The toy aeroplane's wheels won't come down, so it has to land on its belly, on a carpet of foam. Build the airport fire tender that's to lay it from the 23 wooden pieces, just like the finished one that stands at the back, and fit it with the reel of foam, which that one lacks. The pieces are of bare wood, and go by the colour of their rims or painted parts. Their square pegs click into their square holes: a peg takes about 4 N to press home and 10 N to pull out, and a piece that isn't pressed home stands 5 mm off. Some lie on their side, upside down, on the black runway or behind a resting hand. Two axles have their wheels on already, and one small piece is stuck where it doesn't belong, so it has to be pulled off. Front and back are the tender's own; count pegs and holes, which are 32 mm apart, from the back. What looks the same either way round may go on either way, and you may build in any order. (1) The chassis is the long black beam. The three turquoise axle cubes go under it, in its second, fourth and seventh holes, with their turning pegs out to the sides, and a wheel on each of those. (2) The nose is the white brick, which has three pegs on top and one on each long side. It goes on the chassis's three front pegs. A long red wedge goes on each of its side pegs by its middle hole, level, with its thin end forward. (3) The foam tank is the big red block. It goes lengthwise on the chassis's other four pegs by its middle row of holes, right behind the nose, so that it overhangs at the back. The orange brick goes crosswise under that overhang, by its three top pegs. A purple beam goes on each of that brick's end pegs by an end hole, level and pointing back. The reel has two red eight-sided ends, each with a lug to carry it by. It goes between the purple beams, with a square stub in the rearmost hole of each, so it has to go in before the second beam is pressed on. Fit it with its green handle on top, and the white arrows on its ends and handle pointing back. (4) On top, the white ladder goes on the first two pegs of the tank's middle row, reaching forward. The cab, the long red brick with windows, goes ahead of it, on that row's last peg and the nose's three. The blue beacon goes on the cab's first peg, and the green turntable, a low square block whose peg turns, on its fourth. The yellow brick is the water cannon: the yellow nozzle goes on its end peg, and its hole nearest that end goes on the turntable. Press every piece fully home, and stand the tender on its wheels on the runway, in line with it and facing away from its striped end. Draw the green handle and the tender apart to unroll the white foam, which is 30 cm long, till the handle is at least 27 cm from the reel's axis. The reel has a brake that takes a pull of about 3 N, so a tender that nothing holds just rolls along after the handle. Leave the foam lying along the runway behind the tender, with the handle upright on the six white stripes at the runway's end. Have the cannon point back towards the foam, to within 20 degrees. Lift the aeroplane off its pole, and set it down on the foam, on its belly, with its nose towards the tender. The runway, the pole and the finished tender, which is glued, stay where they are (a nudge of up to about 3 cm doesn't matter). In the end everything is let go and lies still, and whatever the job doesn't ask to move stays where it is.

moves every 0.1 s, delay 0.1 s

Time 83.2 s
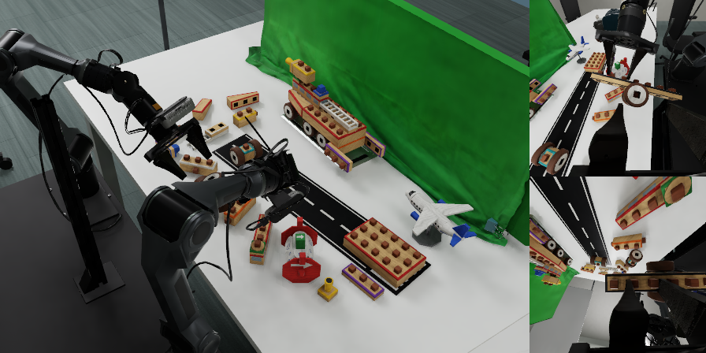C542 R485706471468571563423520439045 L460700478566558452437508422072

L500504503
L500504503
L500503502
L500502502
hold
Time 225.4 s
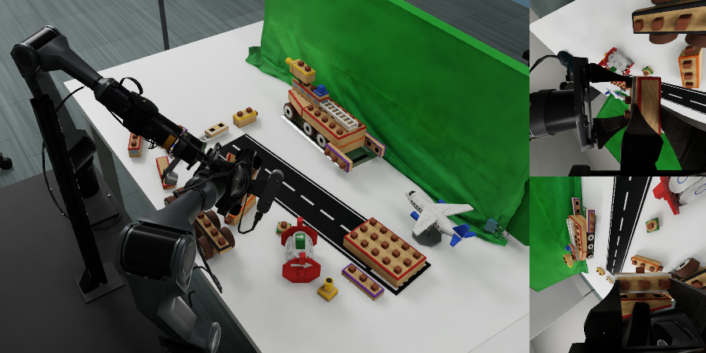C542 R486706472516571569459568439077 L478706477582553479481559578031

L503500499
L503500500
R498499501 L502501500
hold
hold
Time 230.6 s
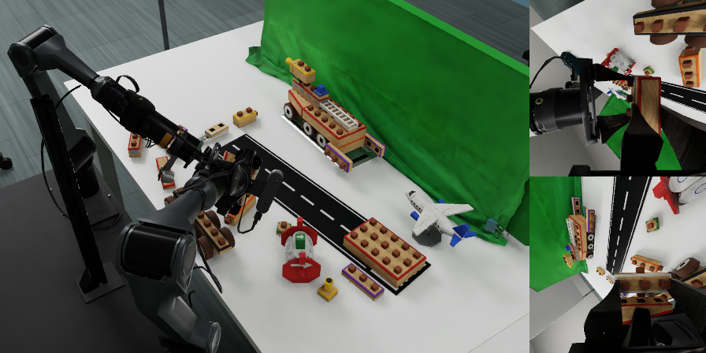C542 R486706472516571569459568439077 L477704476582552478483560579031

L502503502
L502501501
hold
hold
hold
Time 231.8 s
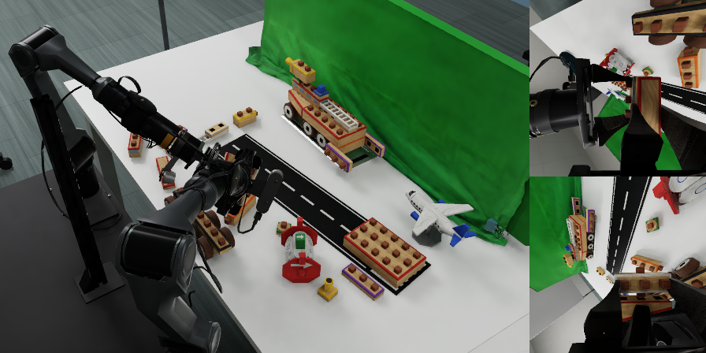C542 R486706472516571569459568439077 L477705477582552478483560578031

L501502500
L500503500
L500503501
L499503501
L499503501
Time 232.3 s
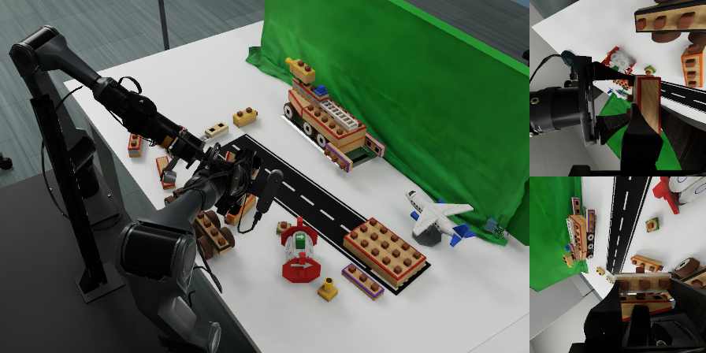C542 R486706472516571569459568439077 L478704476583551477484561578031

L499503501
L499503501
L499503501
L499503501
L499502501
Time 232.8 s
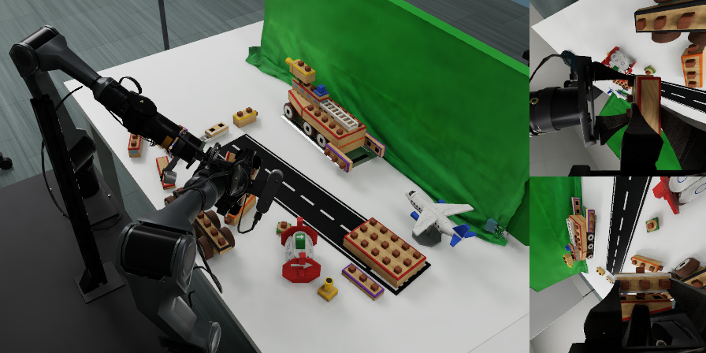C542 R486706472516571569459568439077 L478705476583551477484561578031

hold
hold
hold
hold
L497499501
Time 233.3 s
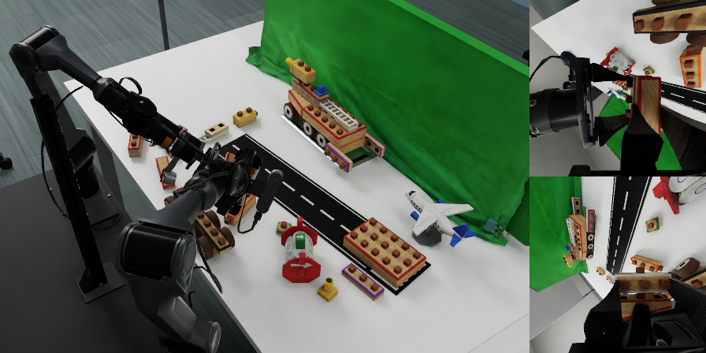C542 R486706472516571569459568439077 L478705477583552477484560578031

L494497501
L493496500
L498496500
L502497501500499500490
L503498500
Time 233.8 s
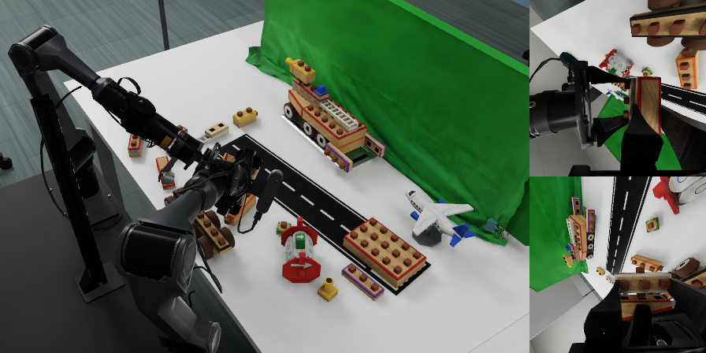C542 R486706472516571569459568439077 L477706477582553478483560578031

L504498500
L504497500
L504496500
L504495500
L504494500
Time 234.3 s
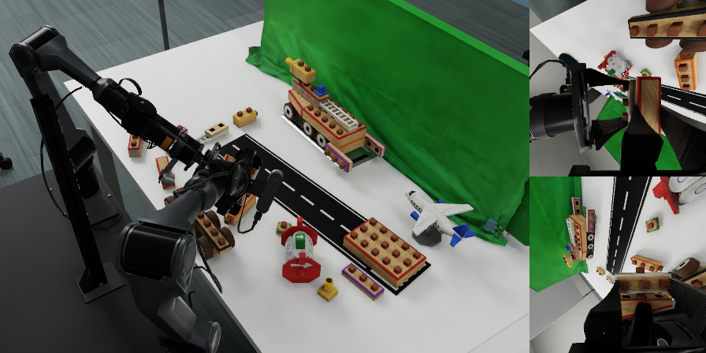C542 R486706472516571569459568439077 L477707477581554478483559579031

L503495500
L502497500
hold
hold
hold
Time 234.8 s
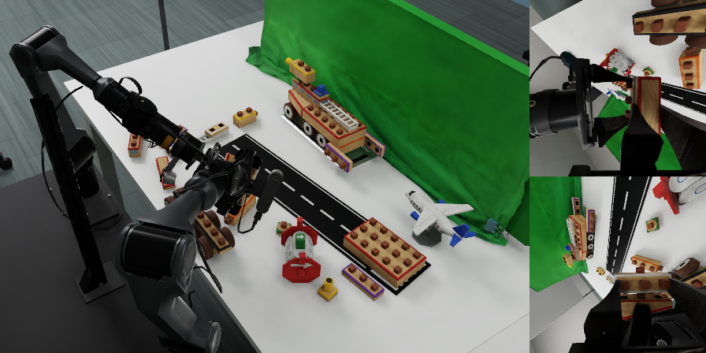C542 R486706472516571569459568439077 L478705477582552478483560578031

hold
L497499501
L494497501
L493497501
L496498500
L499501499
L501502498
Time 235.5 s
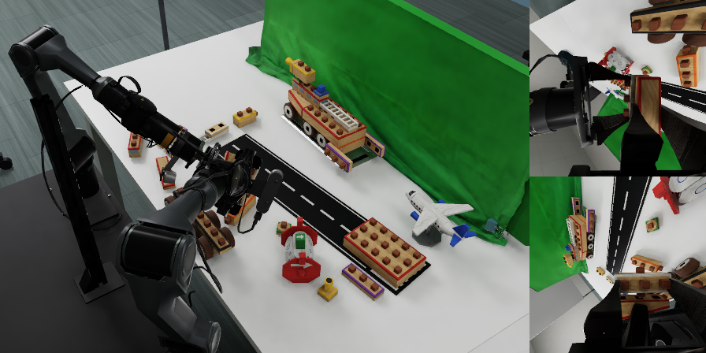C542 R486706472516571569459568439077 L477705478582553479482559578031

L501502499
L501502498
L500502497
L499501497
L499500497
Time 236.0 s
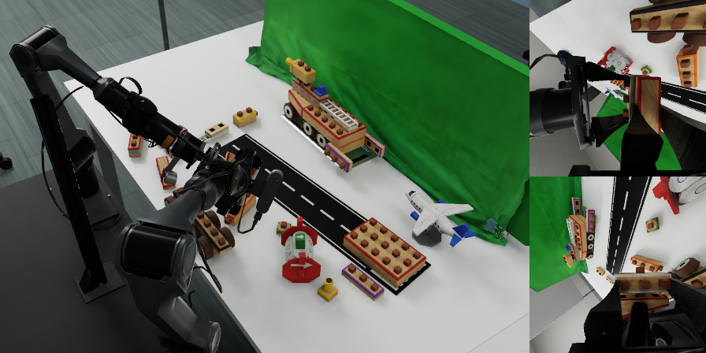C542 R486706472516571569459568439077 L478706478582553479482559579031

L499500497
L499501497
L499501498
hold
hold
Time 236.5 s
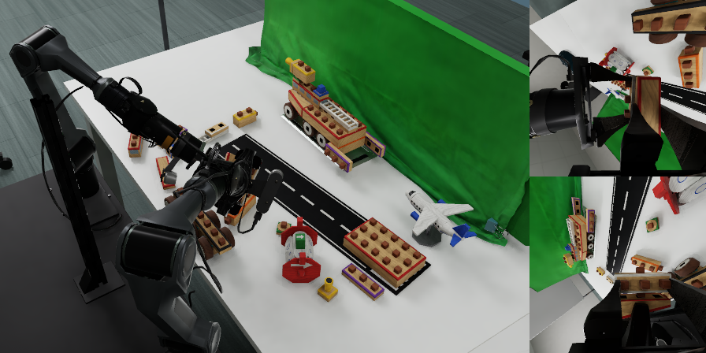C542 R486706472516571569459568439077 L478705477582552478483560578031

hold
hold
L500502501
L502502500
L502502500
L503502500
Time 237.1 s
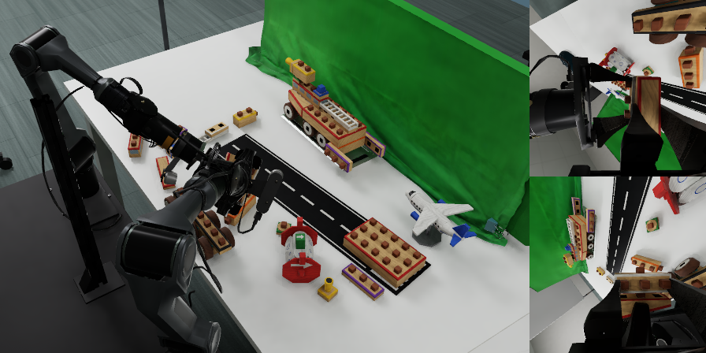C542 R486706472516571569459568439077 L478706477582552478483560578031

L503501500
L503501500
L503501500
L503501500
L502501500
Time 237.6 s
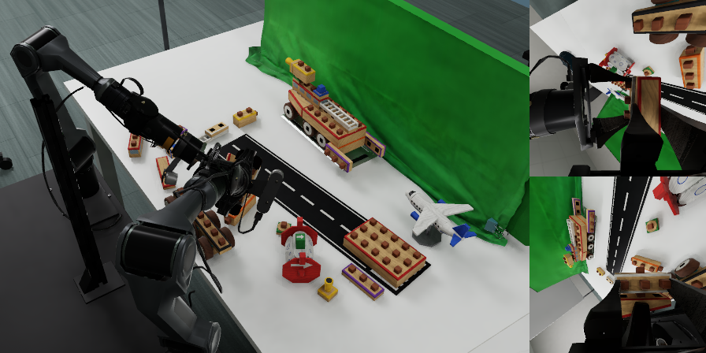C542 R486706472516571569460568439077 L478706477582552478483560578031

L502501500
L502501500
hold
hold
hold
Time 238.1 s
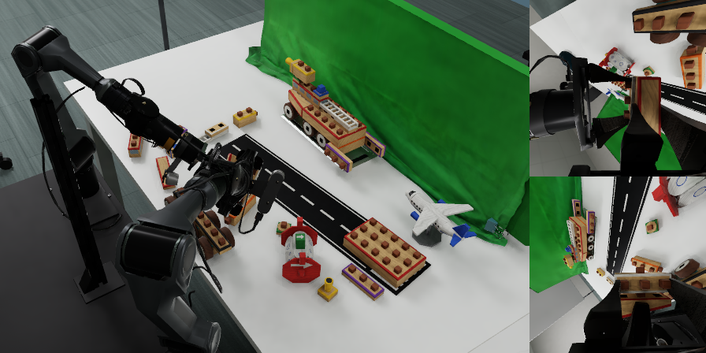C542 R487706471516571568459568439077 L479706477582552478483560578031

hold
L495498501
L492496501
L491496501
L489494501
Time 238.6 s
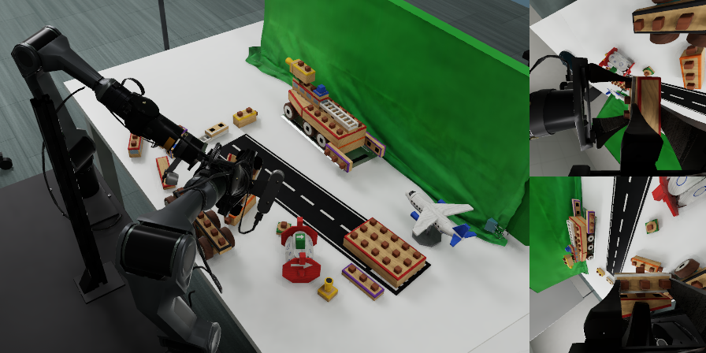C542 R486706472516571569459568439077 L478706477582553478483560578031

L488493501
R502500499 L488493501
R502500499 L493496501
L498498500
L499499500
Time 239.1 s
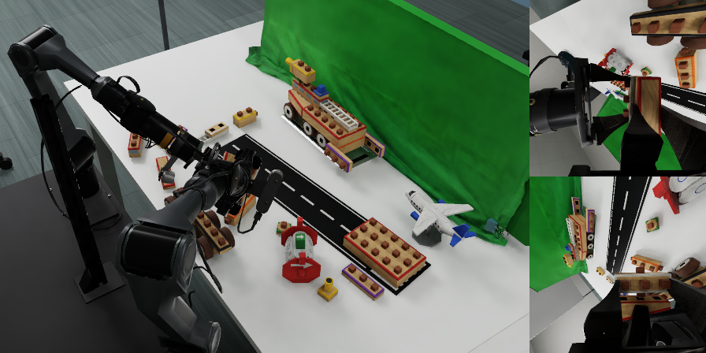C542 R486706472516571569459568439077 L477705477582553479482560578031

L500499500
hold
L499499499
L498497499
L498497499
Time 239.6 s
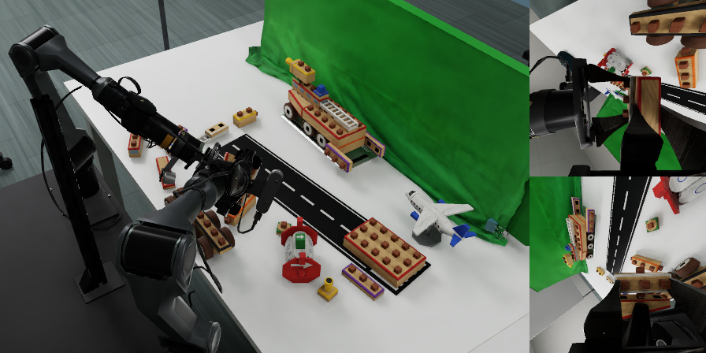C542 R486706472516571569459568439077 L477706477582553479482559578031

L498497499
L498497499
L498497499
L498498499
L498498499
L499498500
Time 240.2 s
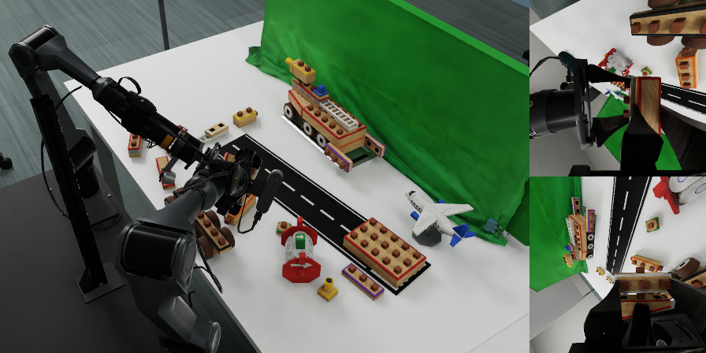C542 R486706472516571569460568439077 L477706477582553479482559578031

hold
hold
hold
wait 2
L498498498501501500490
L497495497
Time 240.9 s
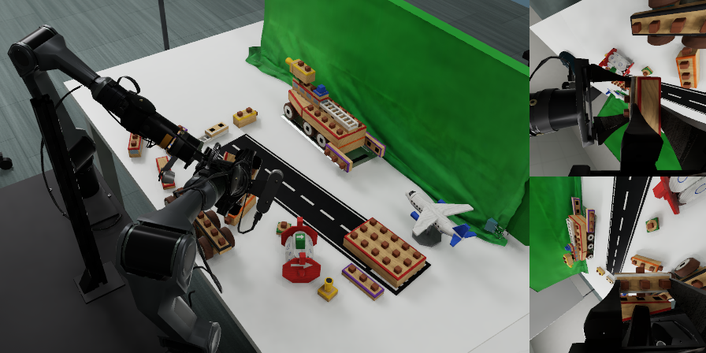C542 R486706472516571569459568439077 L477705477582553478483560578031

L501497498
L504500498
L506501499
L507501499
L506501499
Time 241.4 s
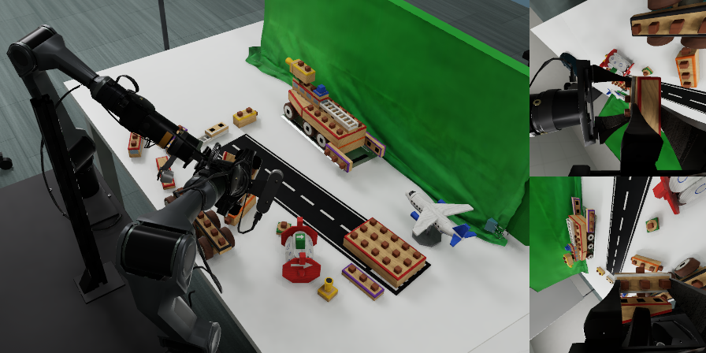C542 R486706472516571569459568439077 L476705477582553478483559579031

L505500498
L505499498
L505499498
L504500498
L503500499
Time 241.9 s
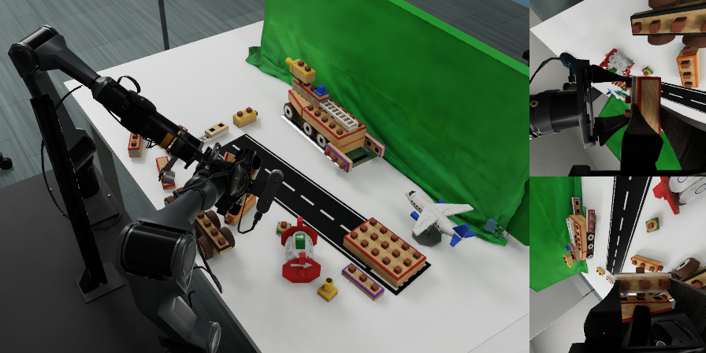C542 R486706472516571569459568439077 L477705477582553478483559579031

hold
hold
hold
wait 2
L501501500
L503501500
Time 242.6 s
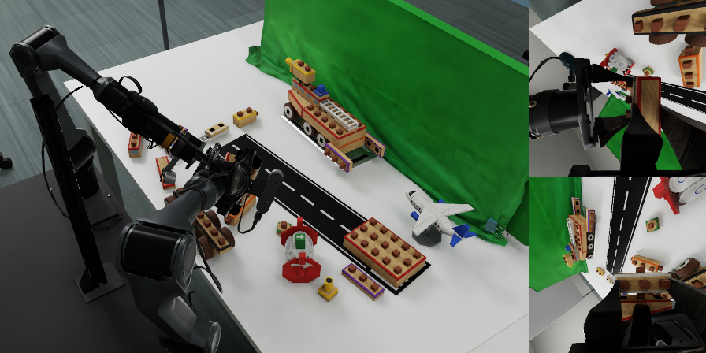C542 R486706472516571569459568439077 L478705476582553478483559579031

L504501500
L504501499
L503501499
L502501500
hold
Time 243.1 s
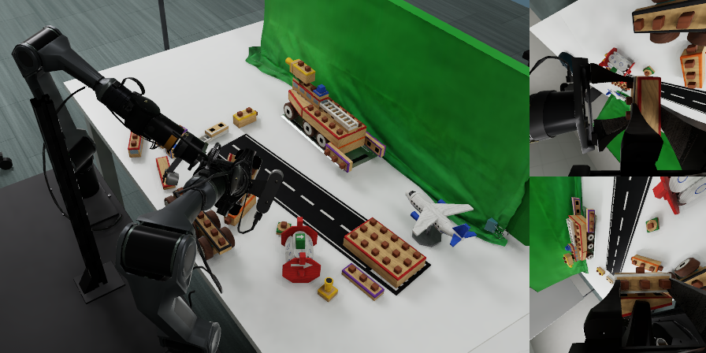C542 R486706472516571569459568439077 L479706476582553478483559579031

hold
hold
hold
hold
R499499501501499501490 L502502500
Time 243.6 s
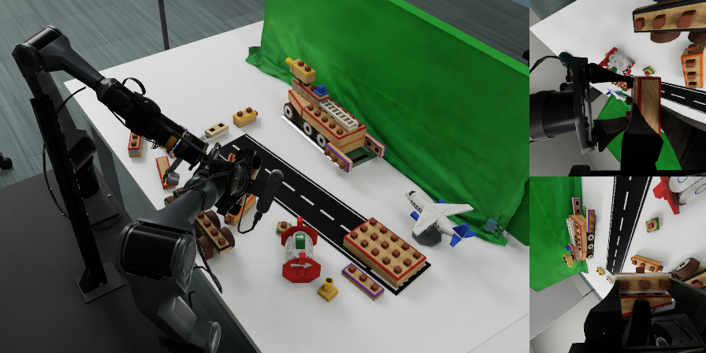C542 R486706472516571569459568439077 L479706476582553478483559579031

R498498502 L504503500
R496496503502499501490 L505504501501499501490
R493494504503499501490 L506505502
R492493504503499501490 L505505502
R491491505504499501490 L505506503
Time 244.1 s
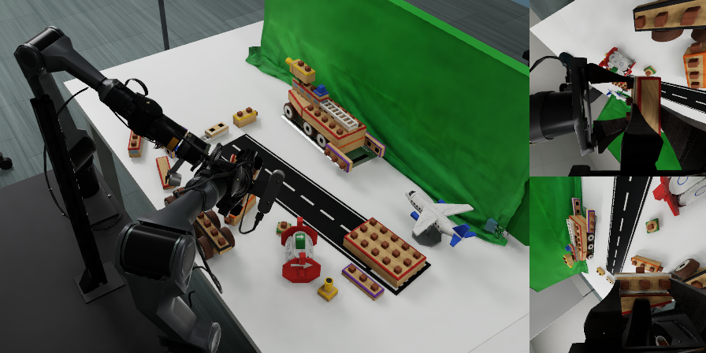C542 R487706471515571569459568439077 L480706476582553478484559579031

R488490507504498502490 L504506504
R488490507504498502490 L504506504
R489490507504498501490 L503506504
R488489507504498501490 L503505504
R488490507504497501490 L502506504
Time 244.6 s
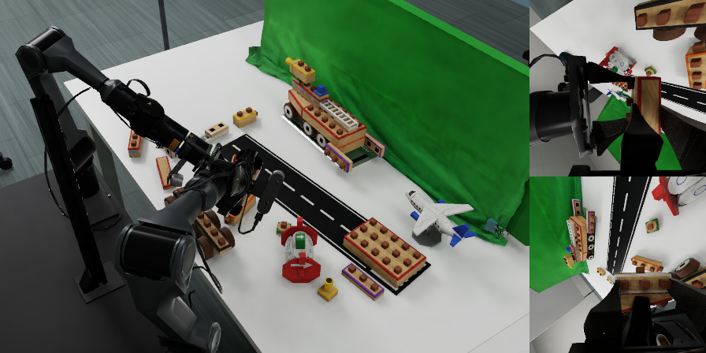C542 R487706471516571569459568440077 L481706476582553477484559579031

R488490507504497501490 L502506504
R488489507504497501490 L502505504
R488490507504497501490 L502505504
R488490507504497501490 L502505504
R488490507504497501490 L501504504
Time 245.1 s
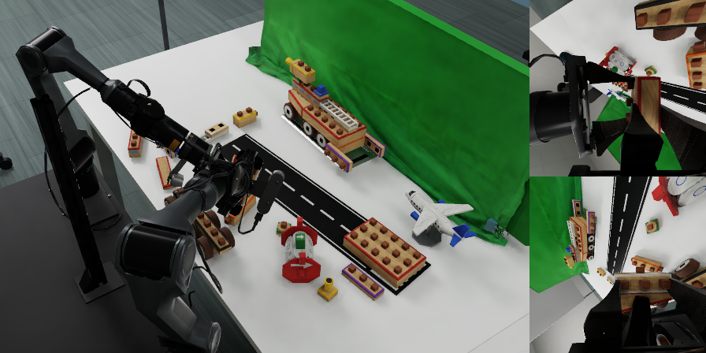C542 R487706471516571569459568440077 L481707476582553477484560579031

R488490507504497501490 L501505504
R488490507504497501490 L501505504
R488490507504497501490 L501505504
R488490507504497501490 L501504504
R489490507504497501490 L502505504
R488490507504497501490 L501505504
R488490507504497501490 L501504504
R488490507504497501490 L501505504
R491492505503498501490 L501503503
R493494504503498501490 L500503503
R495495503502499501490 L500502502501499500490
R497497502 L499501501
R499499501501499500490 L499500501500499499490
R501500500500500500490 L498499500500500498490
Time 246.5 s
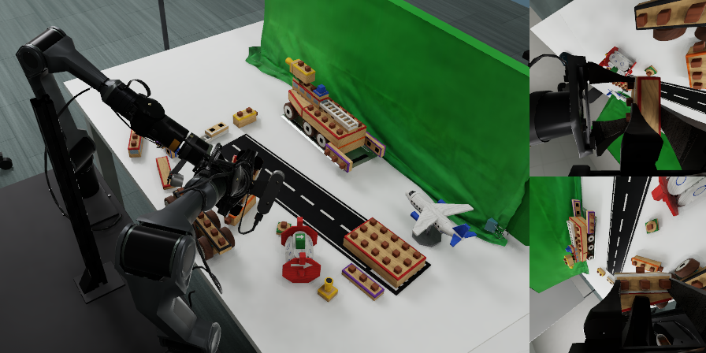C542 R487706471516571569459568440077 L481707476582553477484560579031

hold
L498500500
L498500500500500499523
L498500500500500500523
L498500500500500500518
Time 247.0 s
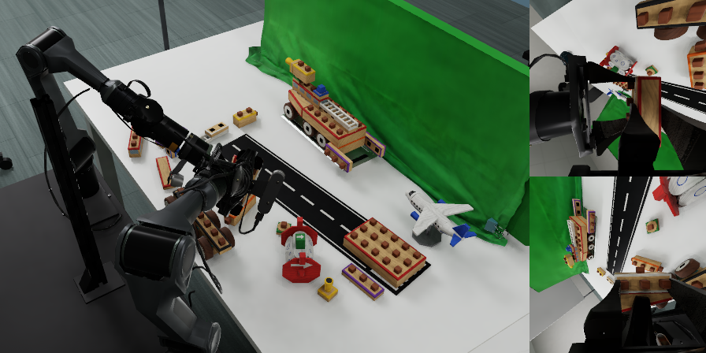C542 R486706471516571569459568439077 L482706476582552477485560579042

L498501500
R502500500 L498501500
L498500501
hold
hold
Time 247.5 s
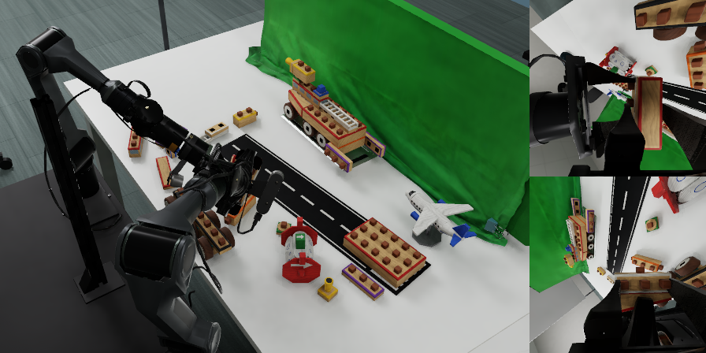C542 R486706472515571569458568440077 L481707476582552477485560579052

hold
hold
hold
hold
hold
